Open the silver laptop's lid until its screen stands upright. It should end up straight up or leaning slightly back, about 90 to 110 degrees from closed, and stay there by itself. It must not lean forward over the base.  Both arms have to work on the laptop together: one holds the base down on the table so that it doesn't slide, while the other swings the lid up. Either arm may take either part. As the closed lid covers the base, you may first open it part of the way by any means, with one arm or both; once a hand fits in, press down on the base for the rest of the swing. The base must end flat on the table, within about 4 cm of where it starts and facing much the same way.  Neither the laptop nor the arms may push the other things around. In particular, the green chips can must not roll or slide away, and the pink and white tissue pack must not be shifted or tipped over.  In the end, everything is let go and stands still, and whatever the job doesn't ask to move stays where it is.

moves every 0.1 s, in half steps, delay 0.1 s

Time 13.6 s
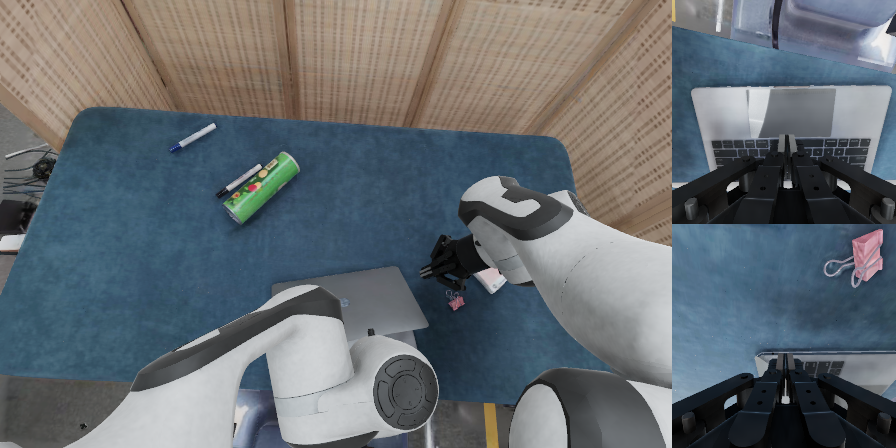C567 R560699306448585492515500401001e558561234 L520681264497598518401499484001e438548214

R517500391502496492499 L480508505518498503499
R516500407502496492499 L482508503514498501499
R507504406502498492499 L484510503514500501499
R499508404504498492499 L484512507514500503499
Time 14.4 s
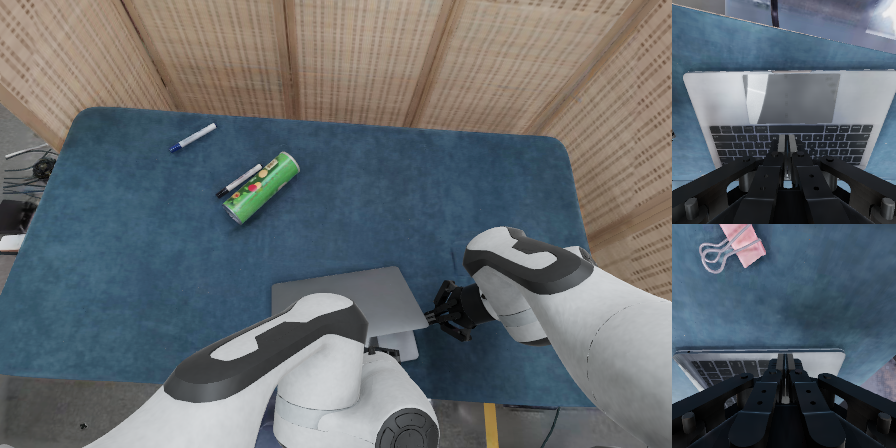C567 R560701283448585490516498401001e558555223 L519683265495594533401500484001e439548214

R451514444506500492499 L483510511510498504499
R448516458506500492499 L481510515508498506499
R456518470506500492499 L481504515506498506499
R467520476504498492499 L483500515504496504499
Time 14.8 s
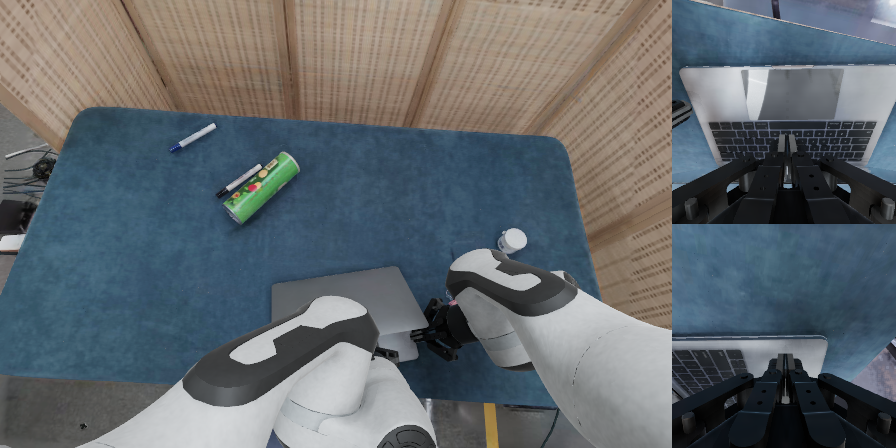C567 R552704273448585491516499401001e555553220 L519684266495592538401501485001e440549215

R485520483504498494499 L485494513504496504499
R497518488504498494499 L485490515
R504516492504500494499 L485488515
R506518494502500492499 L485486515
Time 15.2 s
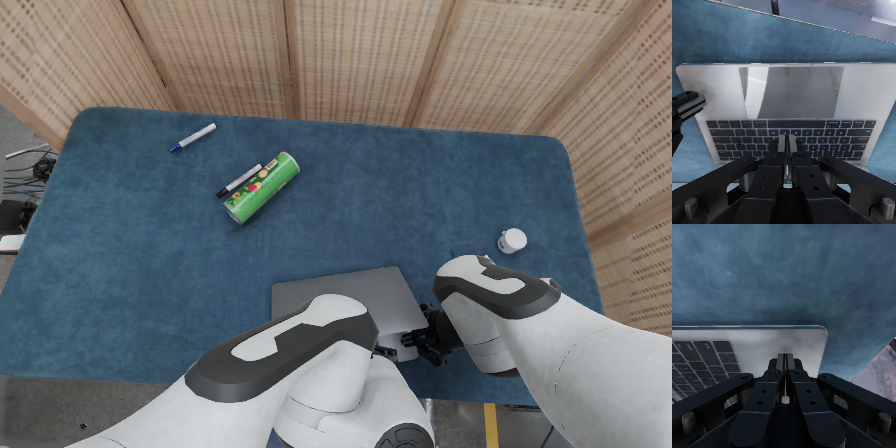C567 R548705272448585491516500401001e554553220 L519685267495592539401501484001e441549216

R506520494502500492499 L485484517
R506522494502498492499 L485482517
R506522492502498494499 L483474521
R506524492500498494499 L481468525
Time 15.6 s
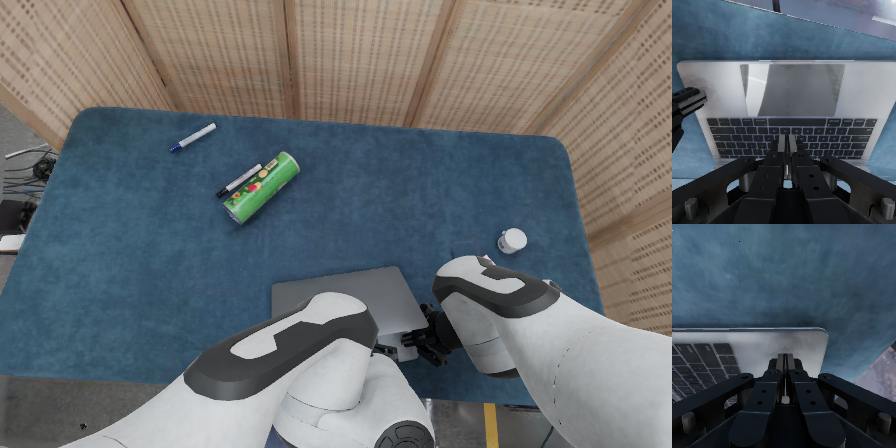C567 R548706272448585492516500401001e554553220 L519684268495592539401502484001e440549216

R506524494500498494499 L478454541502500506499
R506524496502498492499 L475440553502500506499
R506522498502500492499 L469430572502500506499
R506522498502500494499 L466420590502498506499
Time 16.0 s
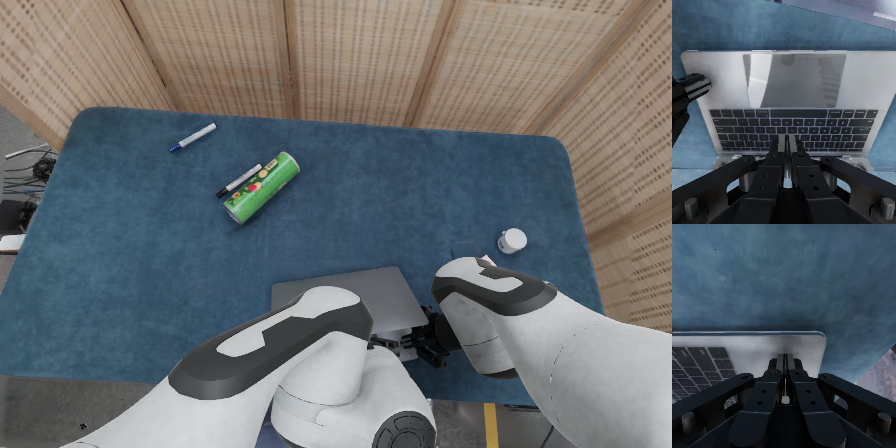C567 R548707271448585491516500401001e554553221 L519681271496592539401502484001e439548214

R506520498502498494499 L468426588502498506499
R506522498502498494499 L467434594502498506499
R506524498500498494499 L467442596
R506526498500500494499 L468454582
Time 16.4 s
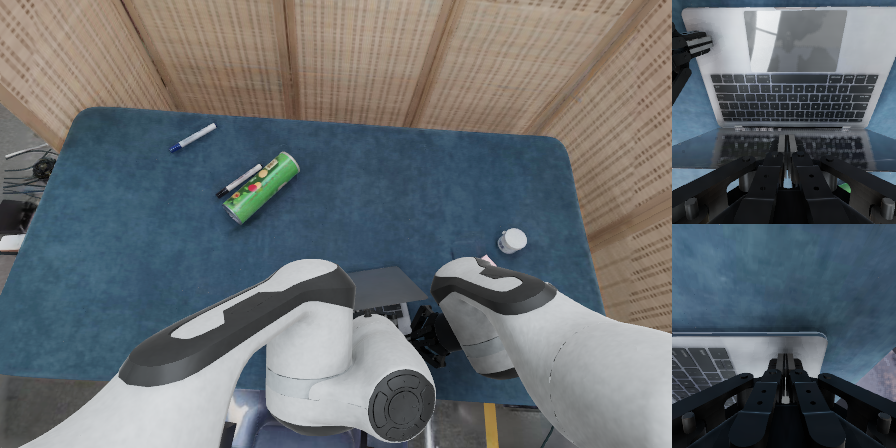C567 R548707271448585492516500401001e554553221 L517672282495591541401502484001e436548212

R506526498500500494499 L466462586498500506499
R506526498500500494499 L466468590496500506499
R506526498500498494499 L468474582496500506499
R506526498500498494499 L468482590496498506499
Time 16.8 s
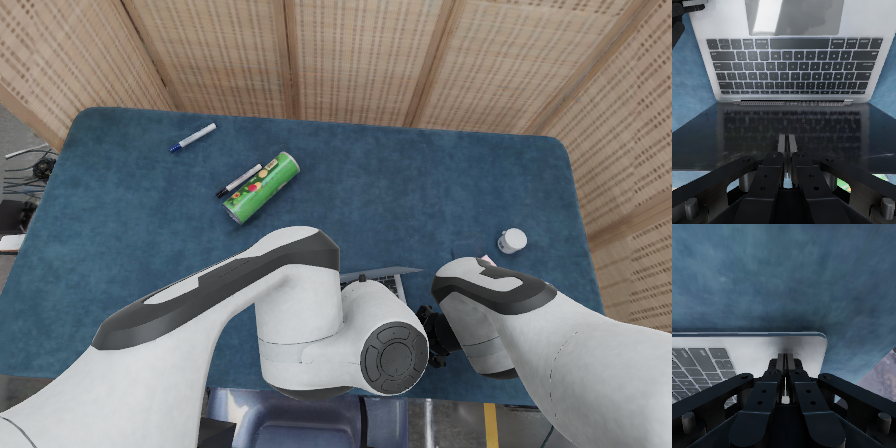C567 R548707271448585492516500401001e554553221 L515667294495591542401502484001e435548214

R506526498500498494499 L469490596496498504499
R506526498500498494499 L472494585496500504499
R506526498500498494499 L472502589496500506499
R506526498500498494499 L472506589496502506499
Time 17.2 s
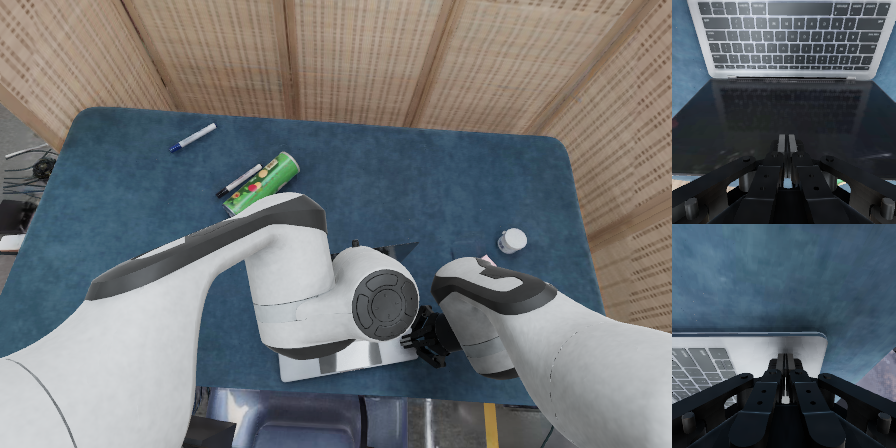C567 R548707271448585492516500401001e554553221 L512665305495591541401502483001e436548218

R506526498500498494499 L477508571
R506526498500498494499 L481508553
R506526498500498494499 L487504521
R506526498500498494499 L492498494
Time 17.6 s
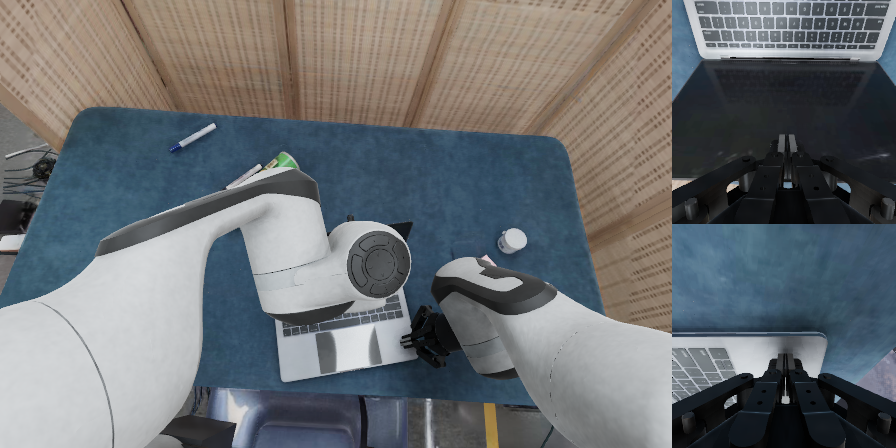C567 R548707271448585492516500401001e554553221 L511666313494591540402501482001e438549224

R508496504500498494499 L494482462500504504540
R508468508500498494499 L495470436500504502540
R510458510500498494499 L493466428500502502540
R519424523500500494540 L480442409500500504540
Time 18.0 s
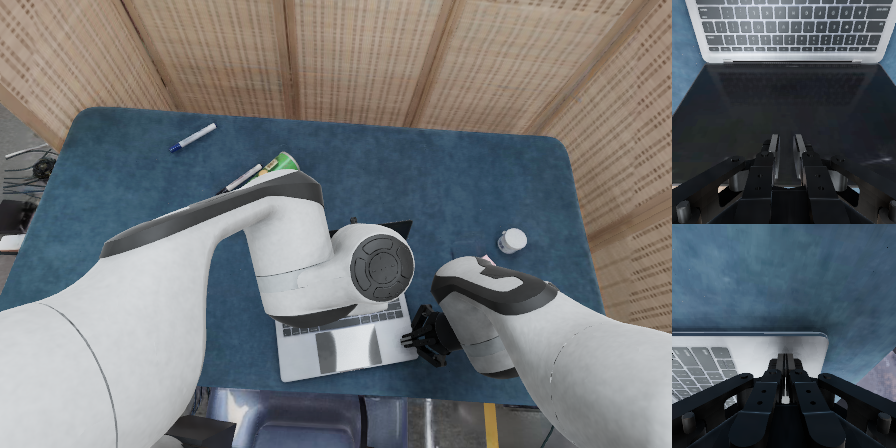C567 R548707271448585492516500401001e554553221 L512666312494591540401501484014e438549224

R528398535500500494540 L465422398500498504540
R538386542498502496540 L453410402498498504540
R542384546498502496540 L446406411500500506540
R535420528498504496540 L447432435500502506534
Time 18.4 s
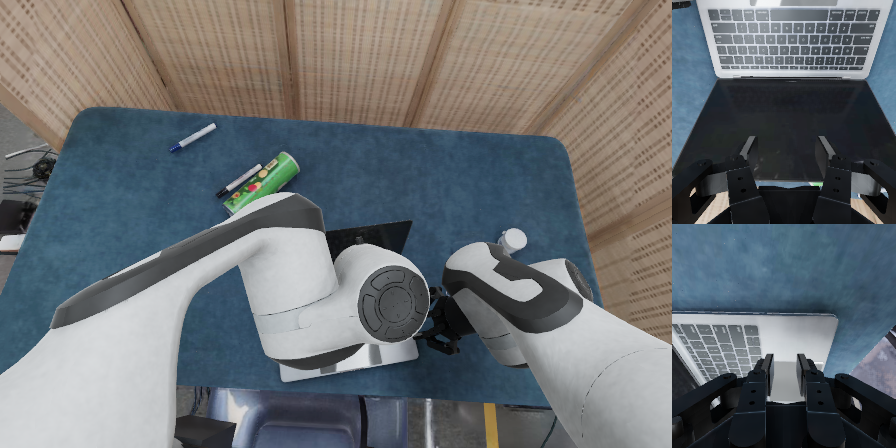C567 R551694278449586492518501402026e553550212 L513657300495591540401502483056e433547212

R524456509496504496540 L454460456498502504524
R514486493496502496540 L462486470496500504515
R507500486494500496538 L469500477494500504506
R507504486494500496530 L473506481494500504500
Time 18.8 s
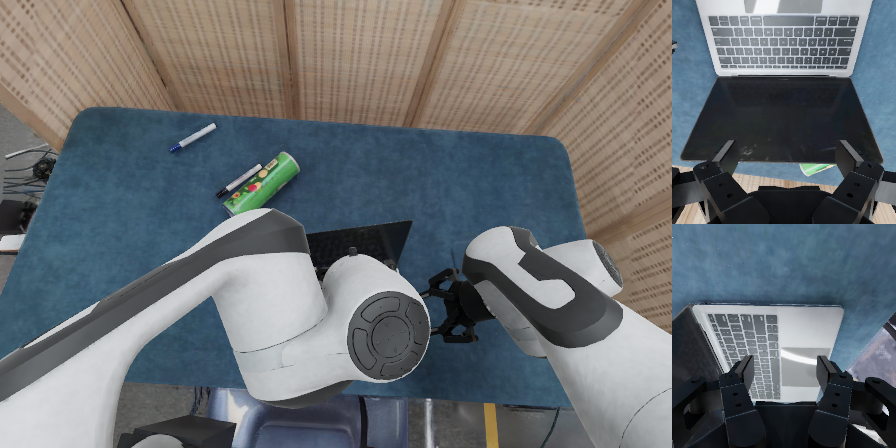C567 R554686282449586494517503401060e553549207 L510649296495590542401502483085e428547202

R507504486494500496521 L475504483494500504500
R509504488494500496512 L477502483494502504500
R509504488494502496500 L479500485494502502500
R509504488494502494500 L479500485494502502500
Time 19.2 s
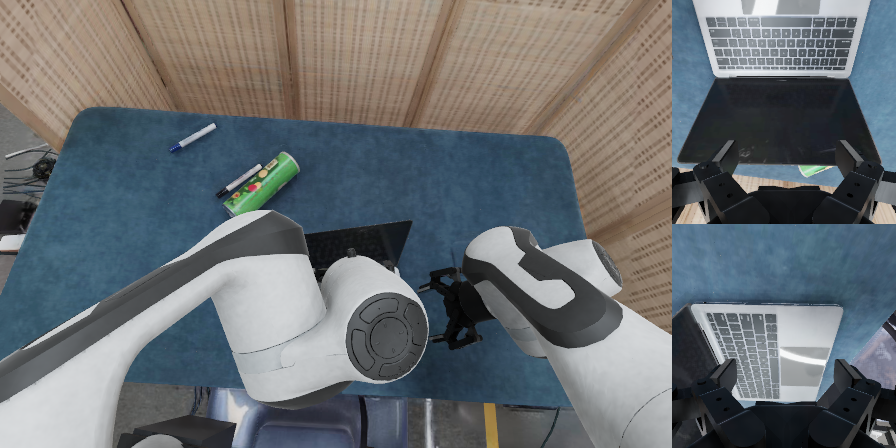C567 R554686282449586494517503401085e553549207 L509650295494590542401501483085e428547202

R509504488494502494500 L479500485494500502500
R509504488494500494500 L479500485494500502500
R509504488496500496500 L479500483494500502500
R510504490496500496500 L479500483
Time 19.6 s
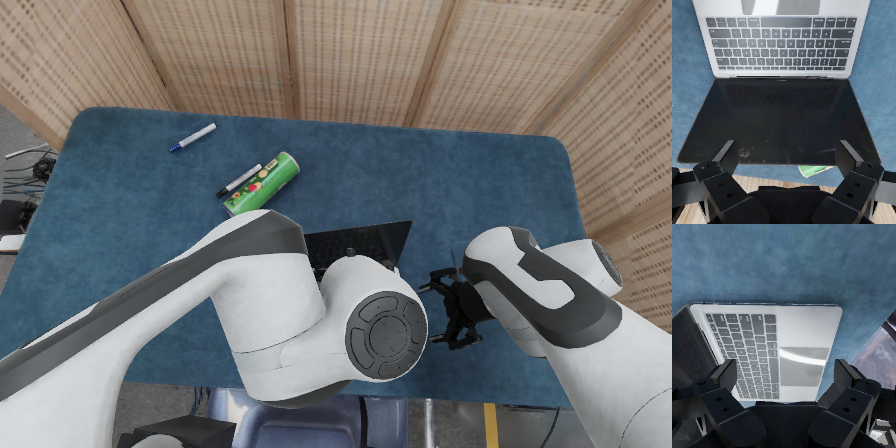C567 R554686282449586493517502401085e553549207 L509650295494591542401501483085e428547202

R508504490496502496500 L479500483
R508504490496502496500 L479500485
R508504490496502496500 L479500485
R508504490496502496500 L479498487
R508504490496502496500 L481498489
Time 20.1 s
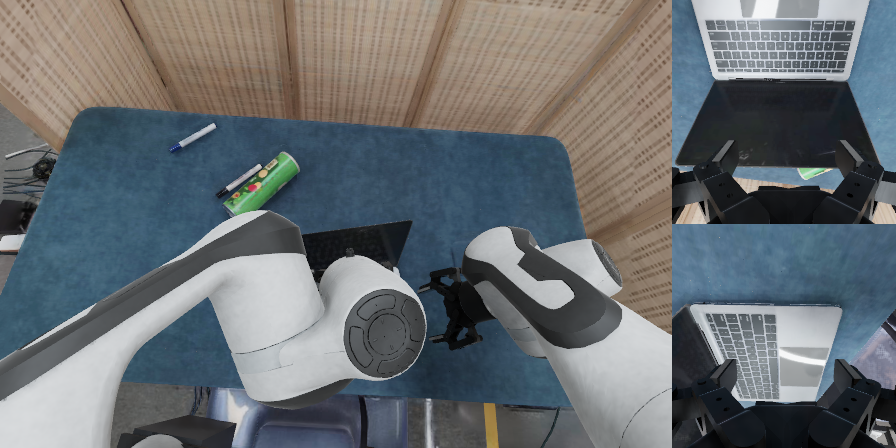C567 R554686282449586493517502401085e553549207 L509650295494591541401501483085e428547202

R508504490496500496500 L481496489
R506502492 L483496489
R502502494 L483496489
R500500496 L483498489
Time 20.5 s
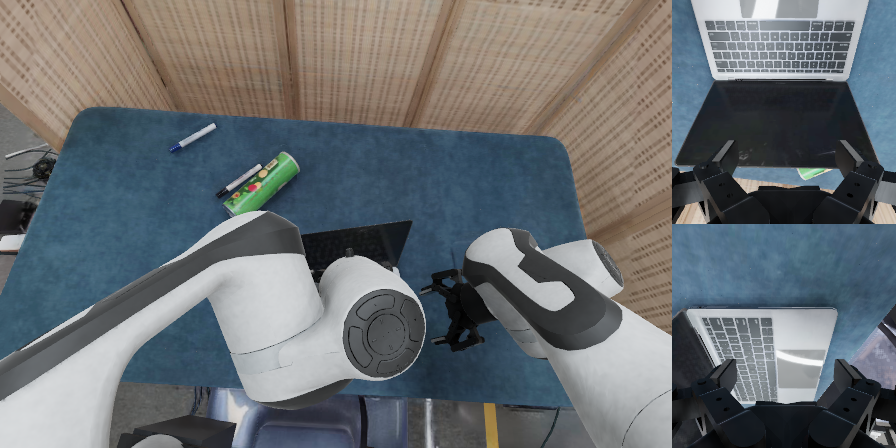C567 R555686281450586492516501401085e553549207 L509650295494591541401501483085e427547201

L483498489
L483498489
L483498489
L483498489
L486496491
L490496494
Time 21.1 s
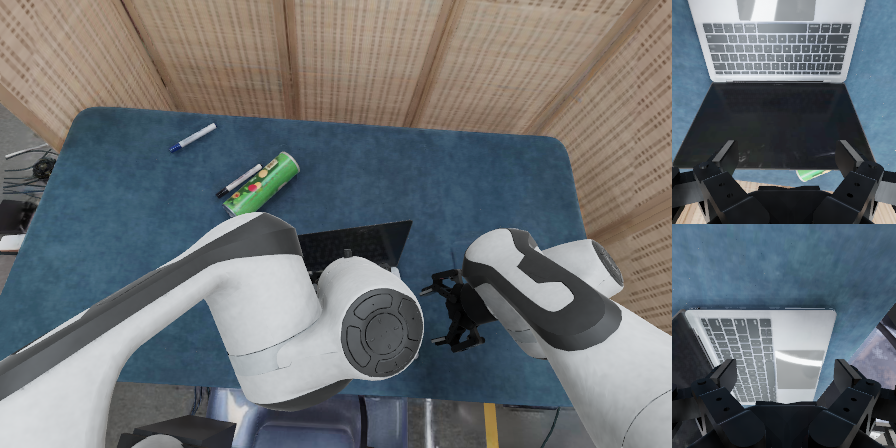C567 R555686281450586492516500401085e553549207 L508650294494592540401500483085e427547201

L494496496
hold
hold
hold
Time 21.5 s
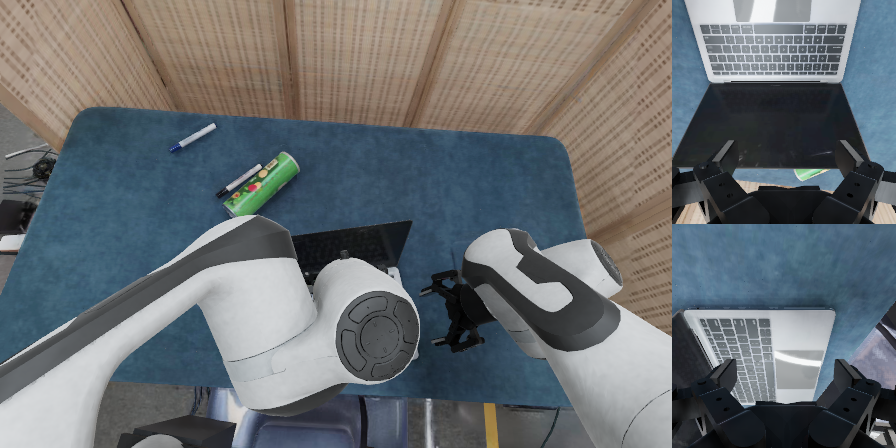C567 R555686281450586491517500401085e553549207 L507650293493591540401500483085e426547199

hold
hold
hold
hold
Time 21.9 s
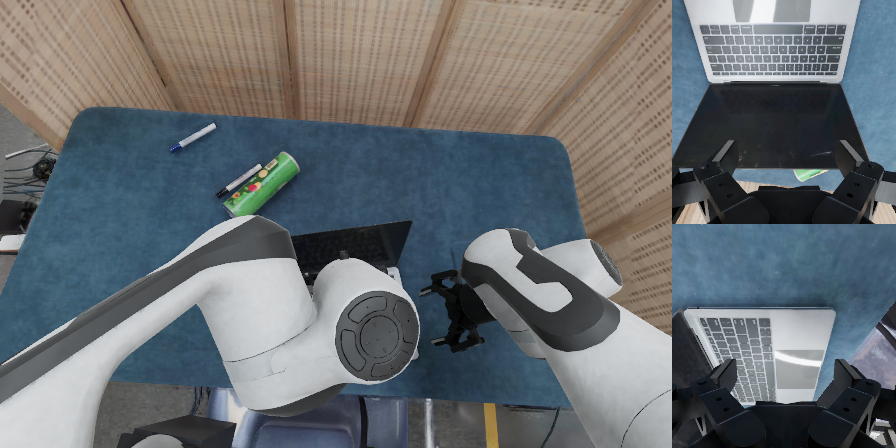C567 R555686281450586491517500401085e553549207 L507650293493592540401500483085e426547199

done
